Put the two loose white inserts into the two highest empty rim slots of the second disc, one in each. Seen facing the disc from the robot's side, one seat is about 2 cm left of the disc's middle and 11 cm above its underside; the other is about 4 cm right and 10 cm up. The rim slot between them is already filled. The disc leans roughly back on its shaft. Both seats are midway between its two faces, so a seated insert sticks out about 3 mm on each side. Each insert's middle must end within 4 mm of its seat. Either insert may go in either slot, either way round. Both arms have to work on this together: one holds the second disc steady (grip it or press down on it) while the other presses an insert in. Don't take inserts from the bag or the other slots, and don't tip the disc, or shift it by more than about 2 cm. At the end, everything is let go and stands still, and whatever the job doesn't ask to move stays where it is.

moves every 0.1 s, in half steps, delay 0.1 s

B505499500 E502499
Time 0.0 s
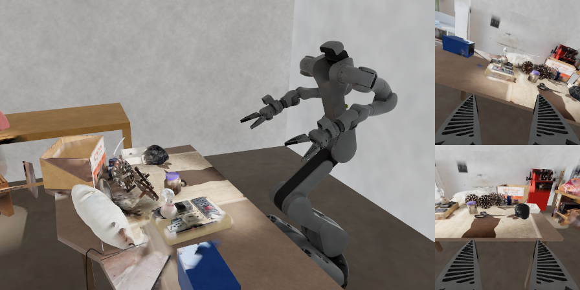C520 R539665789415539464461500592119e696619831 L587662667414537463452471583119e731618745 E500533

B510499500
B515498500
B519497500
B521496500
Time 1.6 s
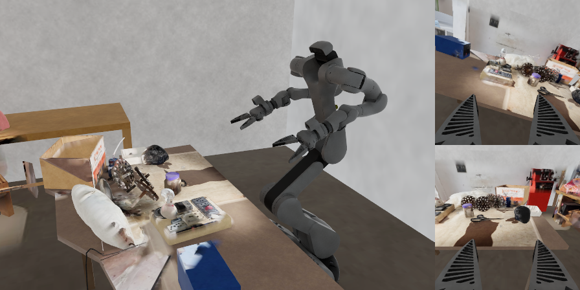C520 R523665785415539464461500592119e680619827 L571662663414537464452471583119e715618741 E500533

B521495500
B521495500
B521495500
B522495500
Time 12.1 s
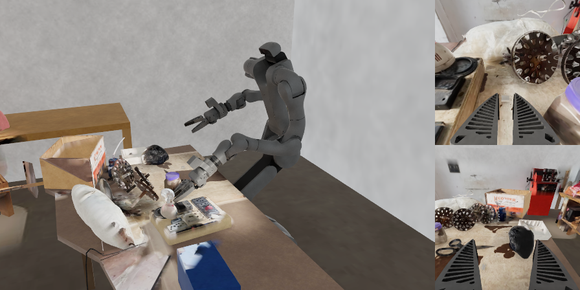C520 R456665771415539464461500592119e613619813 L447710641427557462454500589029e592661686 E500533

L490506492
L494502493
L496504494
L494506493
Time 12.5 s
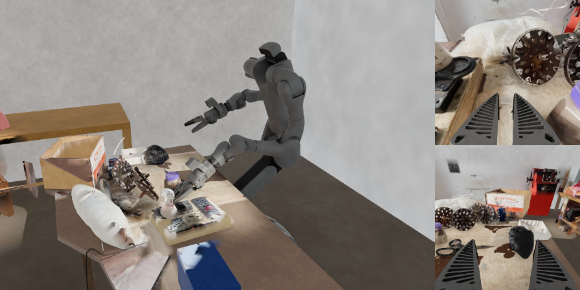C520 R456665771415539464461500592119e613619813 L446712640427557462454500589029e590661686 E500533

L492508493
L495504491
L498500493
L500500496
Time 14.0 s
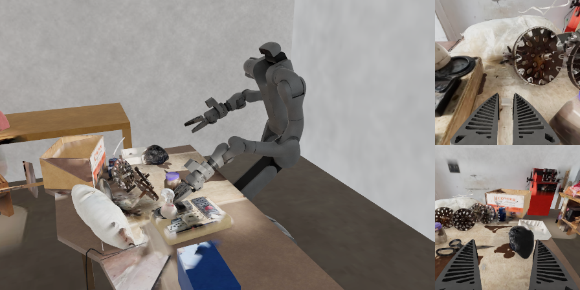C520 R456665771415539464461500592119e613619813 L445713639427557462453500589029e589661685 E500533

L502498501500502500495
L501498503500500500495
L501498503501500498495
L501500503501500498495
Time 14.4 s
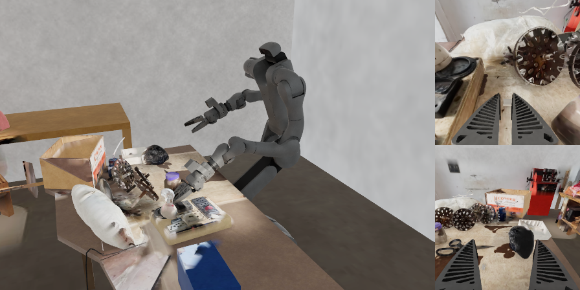C520 R456665771415539464461500592119e613619813 L445713638427557462454500589022e590661684 E500533

L499498502500500500495
L499498502500500500495
L501498503500500500495
L501498503500500500495
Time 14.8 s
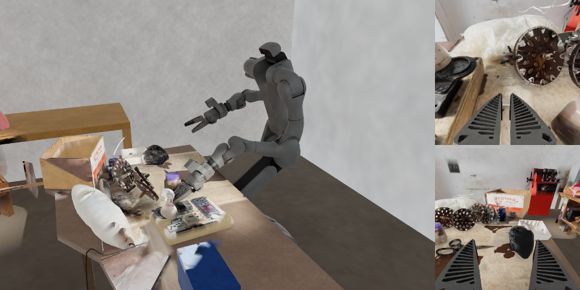C520 R456665771415539464461500592119e613619813 L445713638427557462454500589016e589661684 E500533

L501500503500500500495
L501500503500500500508
hold
hold
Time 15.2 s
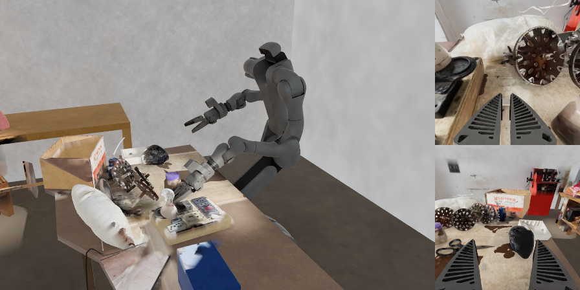C520 R456665771415539464461500592119e613619813 L445713638427557462454500589016e590661684 E500533

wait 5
L507486505
L514474508
L534472522501508498500
L551476533500516496500
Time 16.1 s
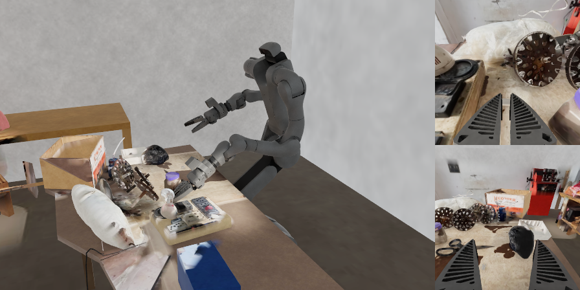C520 R456665771415539464461500592119e613619813 L447709639427556462455501589016e592661684 E500533

L552490538498528493500
L545500533498534493500
L543502528497538492500
L543502528497538492500
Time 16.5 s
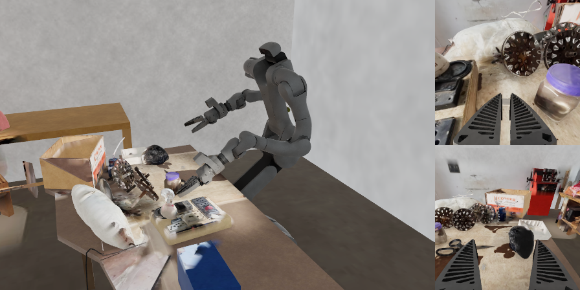C520 R456665771415539464461500592119e613619813 L455706647422558477473503596016e603658676 E500533

L545502528496538490500
L543502528496538490500
L541500527495538491500
L539500526497538492500
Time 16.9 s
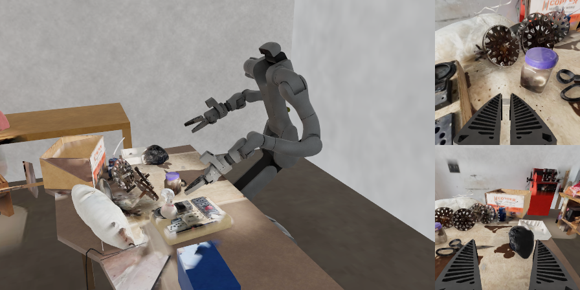C520 R456665771415539464461500592119e613619813 L464706653423563498503506600016e611648659 E500533

L532500528497540492500
L528504522497540492500
L523506518497538492500
L520506514494538493500
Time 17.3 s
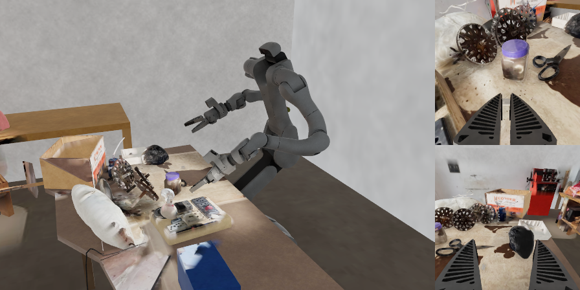C520 R456665771415539464461500592119e613619813 L469707660428567518531507595016e613638646 E500533

L516504515494538493500
L516504515497538492500
L515500512496536494500
L513500511496536494500
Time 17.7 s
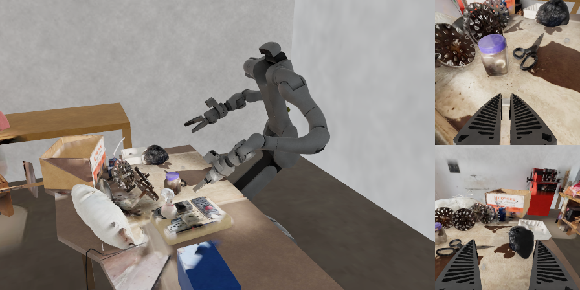C520 R456665771415539464461500592119e613619813 L473708664437571533553507585016e608629637 E500533

L512502513496538494500
L509498506493538495500
L507496505493536495500
L507494505493536495500
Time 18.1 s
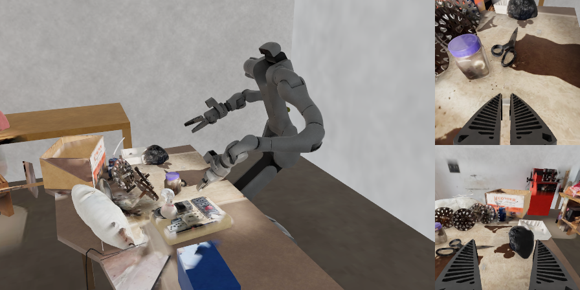C520 R456665771415539464461500592119e613619813 L477710669452574547574505567016e600623630 E500533

L505494504495536496500
L505494504495536496500
L502492505495536496500
L500490506494534498500e435472481
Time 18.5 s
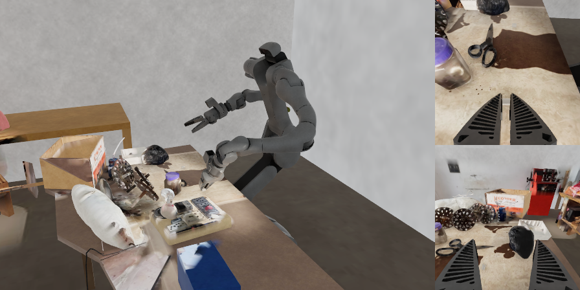C520 R456665771415539464461500592119e613619813 L481711673470578556589502545016e589620626 E500533

L491488501497522501500e452466481
L489486489497516501500
L495496496498514499500
L497500503498514499500
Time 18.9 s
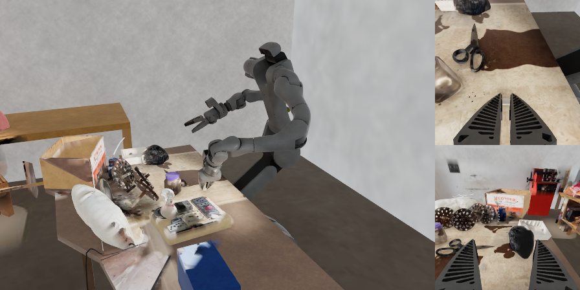C520 R456665771415539464461500592119e613619813 L483711675481579558596501530016e580616624 E500533

L497500503498512499500e469478492
L496502499498506499500e475470488
L486496486
L489500489
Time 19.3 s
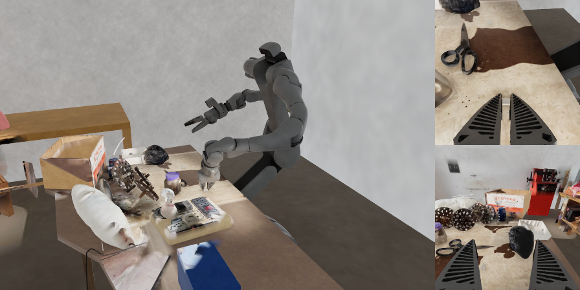C520 R456665771415539464461500592119e613619813 L483713676486580558597500523016e575614623 E500533

L495502496
L496500499e493488495
L496498499e495488496
L494494493
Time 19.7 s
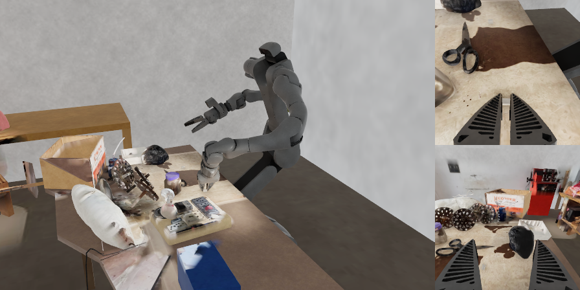C520 R456665771415539464461500592119e613619813 L483714676486580559597500523016e574613623 E500533

L495496496
L497496497
L497498497
L497498497
L497496497
L497496497
L497498497
L497498497
L497496497
L497496497
L497498497
L497498497
L497498497
L497496497
L497496497
L497498497
L499498497
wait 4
L498498499500500500520
L498498499500500500520
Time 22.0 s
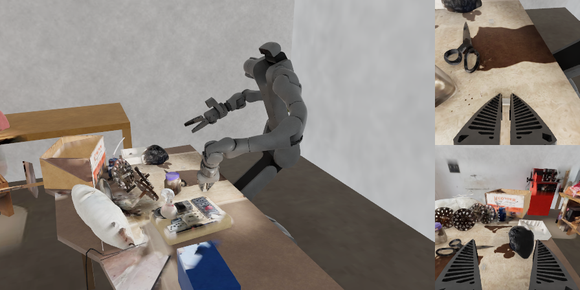C520 R456665771415539464461500592119e613619813 L483714675486580559597500523024e574613623 E500533

L498498499500500500512
hold
hold
hold
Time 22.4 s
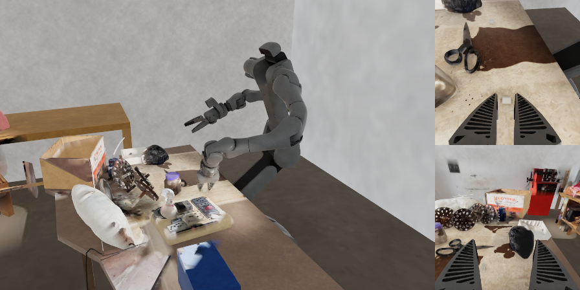C520 R456665771415539464461500592119e611621814 L482713675486580559597500523035e575612622 E500533

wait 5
R488506476505488509494 L502478494501498503500
R473516453511478515494 L504456489501496503500
R466520444515472521491 L510470495504482506500
R463516440517470522495 L512492503507470509500
R463516440517470522491 L527512508508466507500e569456495
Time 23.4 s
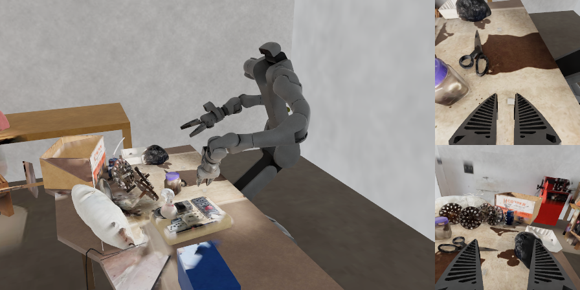C520 R452668762418534455449489585108e605628819 L480706674476577559595505532035e580607621 E500533

R463514440515470521494 L531516508508466507500
R463516440515472521490 L530514505508466507500
R463516442515472523494 L531512510508468507500
R465516437515470523491 L530512512508468507500e536458508
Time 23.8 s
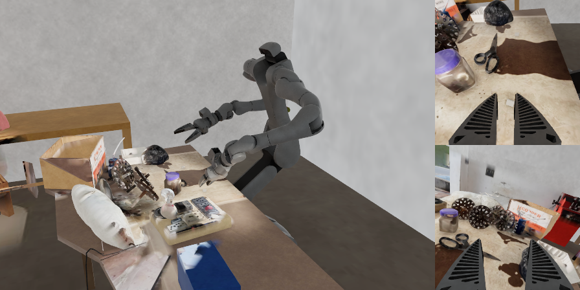C520 R444673749424528441435470570093e590640826 L482707674453571553581510558035e592598621 E500533

R466518435515470521495 L529510514509468510500e541476512
R466516435515470521491 L544526524512468507496
R465516437515470521494 L553534529514468503500
R467516437515470521490 L551532529514468503500
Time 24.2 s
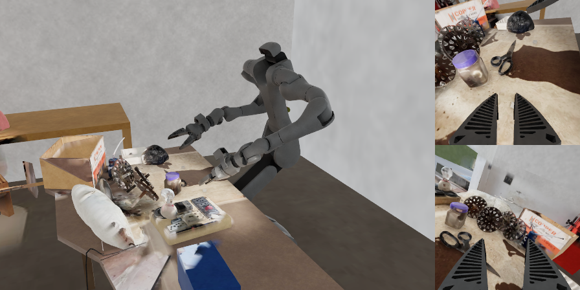C520 R439677738433525430428456554083e576647830 L481705673436563544566516573032e599593623 E500533

R467516437515470521494 L544526526513466505500e567540520
R464516439515470521491 L534518522512466507500e589564531
R461516440515472523494 L528514517512464507500
R461514440515472523491 L518506514513464511500
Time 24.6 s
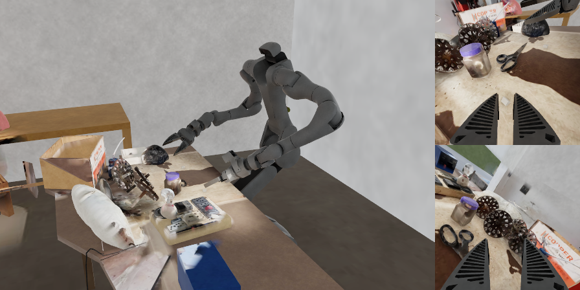C520 R433681726445525420426442534070e557653831 L486708675423556532546514588031e610600627 E500533

R463514440515470521494 L515502512510466513500e576568552
R461514442517470522491 L509496510510464513500e574570557
R461514442516472524494 L510498508512462513500
R459512441515472523491 L510498506510464513500
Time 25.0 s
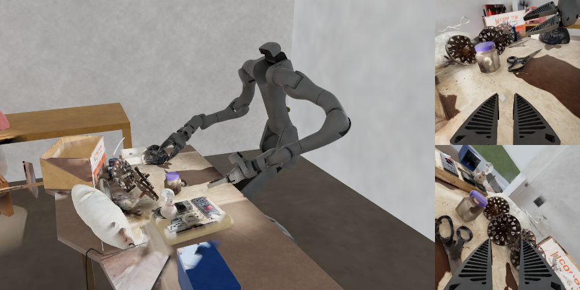C520 R427686714458527413430430512057e537655828 L489709676414548515523511597031e623613636 E500533

R458510443515472523494 L506492502509464514500
R459506447513474520491 L504492501510466513500
R466504454510478517494 L503494499508472512500
R472502463509482514500 L503496499505478510500
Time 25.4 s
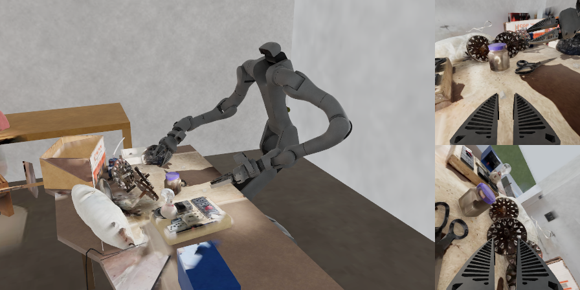C520 R420690702472531409441420491043e518654820 L491709677408539495497505600031e631625648 E500533

R483500478505490509500 L501498498502486505500
R486500482503492508494 L501496498503488503500
R493508480504490506494 L502496501502488505500
R491504479504490506500 L503498503504488506500
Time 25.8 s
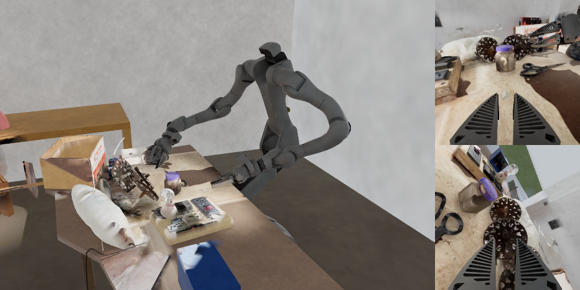C520 R417691698477533408446418484036e509652814 L492709677408537487488503599031e633629655 E500533

R490502483504492506500 L501498498503490503500
R495504485504494506500 L501496498501492503500
R496504488502494505500 L502496501501494503500
R498504488503494503500 L501498503501494503500
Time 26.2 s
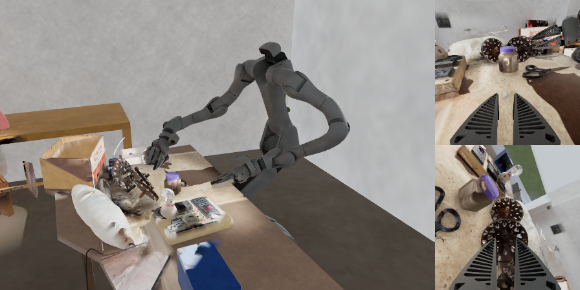C520 R416692696479534408449416480036e505651811 L492709677408535483482502598031e634632658 E500533

R496502488503496503500 L502498501501494503500
R496504488503494503500 L502498501503494503500
R501506492
R500500496
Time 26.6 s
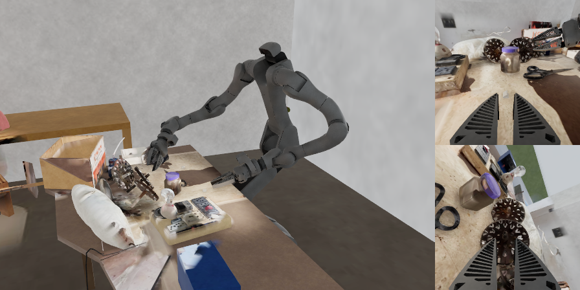C520 R415692694482535408451416477036e502650809 L493709677408534480479500598031e635633660 E500533

R503500497
R503502497
R503504497
R503504497
R505504498
R505502498
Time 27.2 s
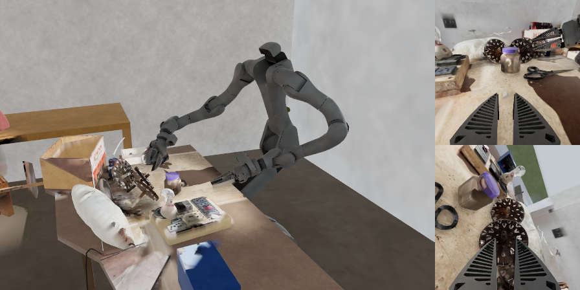C520 R415692694482535408452416477036e501649807 L493708677408534480479500598031e634634661 E500533

R504502500
R504504500
R504504500
R504504500
R504504500
R504504500
R504504500
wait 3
R500508478 L486508497500500500495
R499514463 L477516493500498500495
R495510459 L475518492
R491504468500502500500 L479516494
R491502475 L481514495
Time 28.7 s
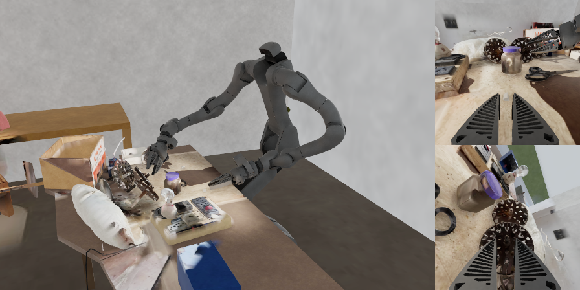C520 R415695687482536408452416476036e500649803 L488711676408533479478500597026e632637662 E500533

R492504477 L484514496
R493502484 L490512498
R494500487 L492510499
R494500489 L494510500
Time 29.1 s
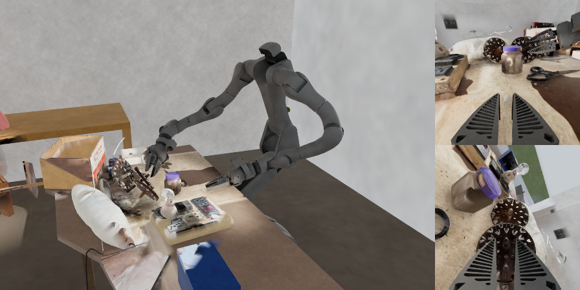C520 R414696684482536408452416476036e499649800 L486712675408533479478500597026e630639662 E500533

R494502487 L494508500
R496500488 L494508500
R496500488 L494510500
R495500490 L496510500
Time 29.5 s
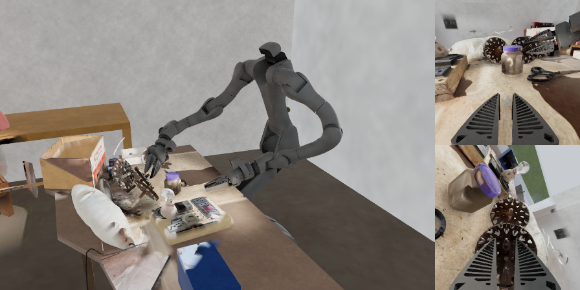C520 R414697683482536409452416476036e498649798 L484712675408533479478500597026e629639662 E500533

R498498493500500500464 L497508501
R499496497500500500464 L501506503
R498496499500500500484 L501506503
R498496499500500500488 L501506503
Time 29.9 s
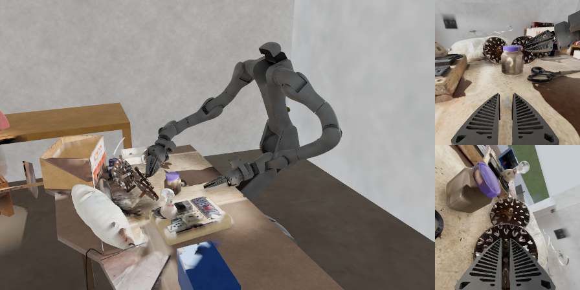C520 R414697682482536409452416476013e498648797 L483712675408533479478500597026e628640662 E500533

R498498499500500500488 L501506503
R498498499500500500488 L501506503
L501506503
L502504501
L502504501
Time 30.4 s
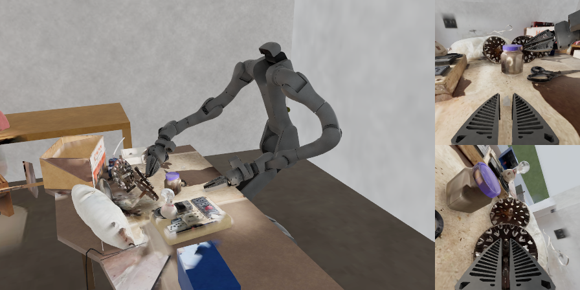C520 R414697682482536409452416476013e498648797 L483713675408533479478500597026e628640662 E500533

L502504501
L502504501
L502504501
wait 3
L500504500
hold
hold
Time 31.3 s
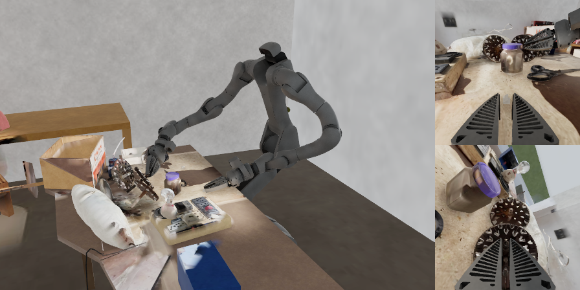C520 R414697682482536409452416476013e498648797 L484714675408534479478500597026e628640662 E500533

hold
L499510502
L500514500
L500512500
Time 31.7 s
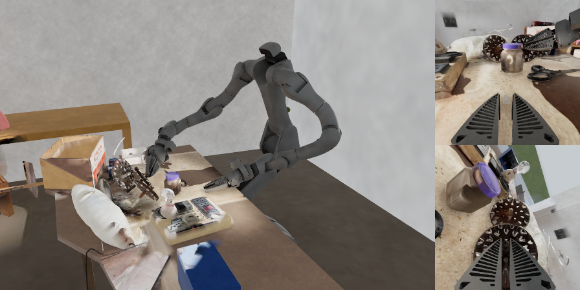C520 R414697682482536409452416476013e498648797 L483714675408533479477499597026e628640662 E500533

L504508501
L504512500
L503508499
L503506499
